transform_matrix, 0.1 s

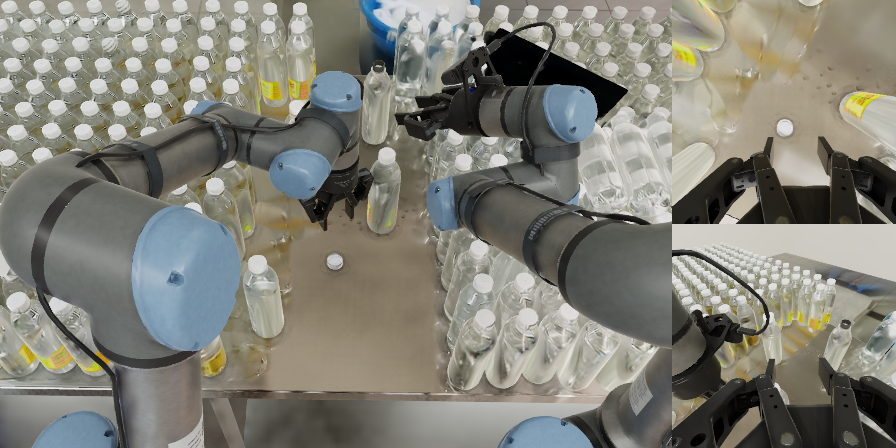R 563 -154 302, 56 64 -52, 75 -66 0, 50. L 467 -28 122, 0 0 -100, 51 -86 0, 50. Camera -252 -39 1077, 59 1 -80, 2 -100 0
right matrix: 0.347 0.751 0.562 0.563 0.391 -0.661 0.641 -0.154 0.852 -0.002 -0.523 0.302; gripper: 0.050
left matrix: 0.862 0.506 0.000 0.467 0.506 -0.862 -0.002 -0.028 -0.001 0.001 -1.000 0.122; gripper: 0.050

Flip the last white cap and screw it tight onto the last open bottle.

right matrix: 0.346 0.751 0.562 0.563 0.391 -0.660 0.641 -0.154 0.853 -0.002 -0.522 0.302
left matrix: 0.862 0.507 -0.004 0.445 0.507 -0.862 -0.001 -0.025 -0.004 -0.001 -1.000 0.045
